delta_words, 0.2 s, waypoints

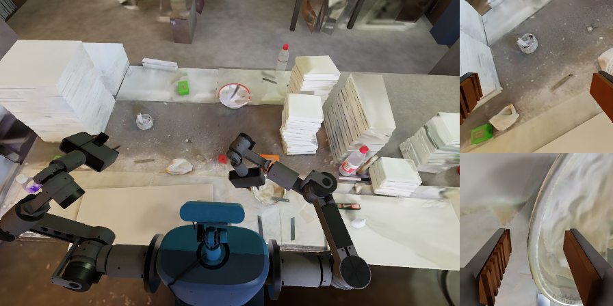R 119 1029 457, 35 94 -1, 94 -35 -5, 33. L -428 713 492, 3 64 77, 83 41 -38, 68. Camera 1084, 1 85 53, 100 -1 0

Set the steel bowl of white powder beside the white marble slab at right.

R right 2 down 6 tipaway 0 close 1 L right 0
